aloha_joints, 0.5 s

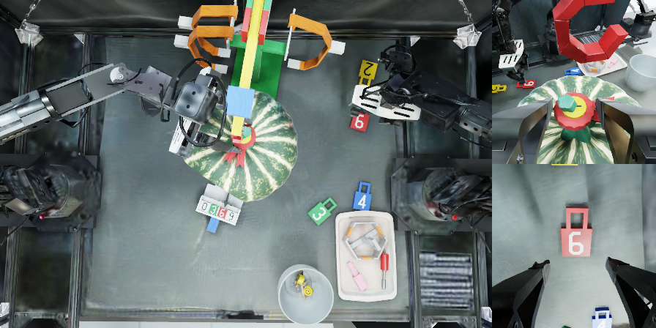R joints -50 -8 45 0 52 55, 192 -304 62, 1 1 -100, -26 -97 -1, 61. L joints 31 -4 18 -64 49 84, 104 8 276, -31 -82 -47, -93 36 -1, 46. Camera 0 -2 853, 9 0 -100, 1 -100 0
[0.543, -0.068, 0.308, -1.113, 0.850, 1.466, 0.74, -0.875, -0.147, 0.783, 0.004, 0.904, 0.952, 0.97]

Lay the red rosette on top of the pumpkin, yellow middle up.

[0.570, -0.052, 0.373, -1.222, 0.865, 1.589, 1.00, -0.872, -0.147, 0.778, 0.004, 0.903, 0.955, 0.99]
